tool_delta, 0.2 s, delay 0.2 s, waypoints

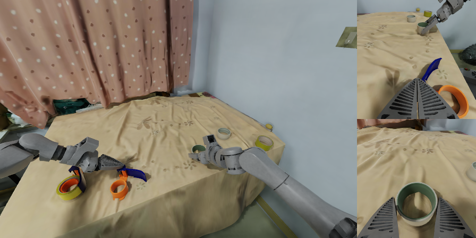R 112 612 583, -23 66 72, 95 0 31, 104. L -286 573 465, 69 66 29, 39 0 -92, 0. Base. Camera 645, 0 55 84, 100 1 0

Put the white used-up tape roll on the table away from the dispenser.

R491498505501499500494 L495501500500498500500 B500500501
